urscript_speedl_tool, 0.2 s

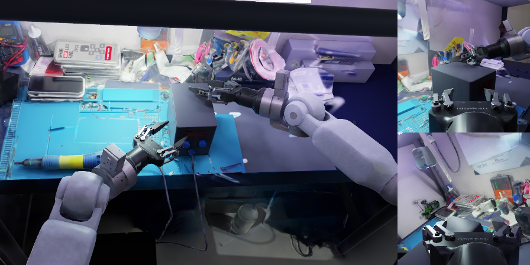R 103 728 708, -87 24 44, 50 42 75, 90. L 51 747 560, 61 18 77, 78 0 -62, 63. Camera 864, 12 80 60, 99 -14 0

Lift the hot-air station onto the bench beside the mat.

speedl(in_tool([-0.010, -0.021, -0.001, 0.00, 0.00, 0.00]), a=5) # right
rq_move(30) # right
speedl(in_tool([-0.001, 0.010, 0.032, 0.00, 0.00, 0.00]), a=5) # left
rq_move(95) # left
